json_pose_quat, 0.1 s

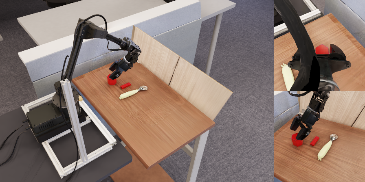R 252 86 65, -60 35 -72, 50 87 1, 51. Camera -177 -763 798, 41 62 -67, 83 -56 -1
{"arm": {"position": [0.252, 0.086, 0.065], "rotation": [0.358, -0.237, -0.898, -0.099], "gripper": 0.051}}

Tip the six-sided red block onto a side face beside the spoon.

{"arm": {"position": [0.253, 0.088, 0.067], "rotation": [0.364, -0.237, -0.895, -0.102], "gripper": 0.052}}
